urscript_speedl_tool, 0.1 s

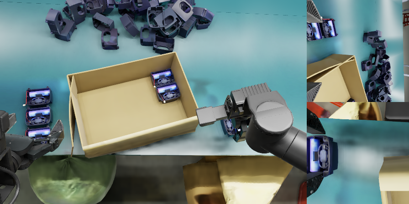R 324 799 264, 21 98 2, -18 1 98, 75. L -233 649 222, 11 60 80, 99 -2 -13, 108. Camera 850, 7 92 38, 100 -8 0

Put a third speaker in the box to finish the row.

speedl(in_tool([0.019, 0.040, -0.196, -0.28, -0.02, -1.04]), a=5) # right
rq_move(160) # right
speedl(in_tool([0.000, 0.000, 0.000, 0.00, 0.00, 0.00]), a=5) # left
rq_move(0) # left
